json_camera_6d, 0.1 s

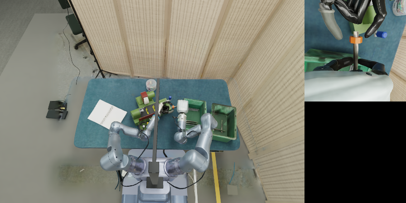R 211 38 1314, -2 15 99, -13 -98 15, 9, tips 1 107 99, -20 120 130, -26 79 87, -42 75 79, -59 69 78. L 151 45 1308, 99 -12 4, -13 -87 48, 45, tips 4 86 124, 21 127 146, 30 69 105, 44 68 91, 58 62 77. Camera 1407, -2 -48 -88
{"right": {"position": [0.211, 0.038, 1.314], "rotation": [-0.992, 0.122, -0.041, -0.127, -0.981, 0.150], "gripper": 0.009, "thumb": [0.001, 0.107, 0.099], "index": [-0.020, 0.120, 0.130], "middle": [-0.026, 0.079, 0.087], "ring": [-0.042, 0.075, 0.079], "little": [-0.059, 0.069, 0.078]}, "left": {"position": [0.151, 0.045, 1.308], "rotation": [0.018, 0.479, 0.877, -0.126, -0.869, 0.478], "gripper": 0.045, "thumb": [0.004, 0.086, 0.124], "index": [0.021, 0.127, 0.146], "middle": [0.030, 0.069, 0.105], "ring": [0.044, 0.068, 0.091], "little": [0.058, 0.062, 0.077]}}

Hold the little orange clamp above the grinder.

{"right": {"position": [0.210, 0.038, 1.314], "rotation": [-0.992, 0.123, -0.042, -0.128, -0.980, 0.149], "gripper": 0.000, "thumb": [0.001, 0.107, 0.099], "index": [-0.020, 0.120, 0.130], "middle": [-0.026, 0.079, 0.087], "ring": [-0.042, 0.075, 0.079], "little": [-0.059, 0.069, 0.078]}, "left": {"position": [0.158, 0.044, 1.309], "rotation": [0.018, 0.480, 0.877, -0.124, -0.869, 0.479], "gripper": 0.044, "thumb": [0.004, 0.086, 0.123], "index": [0.021, 0.127, 0.146], "middle": [0.030, 0.069, 0.105], "ring": [0.044, 0.068, 0.091], "little": [0.058, 0.062, 0.077]}}
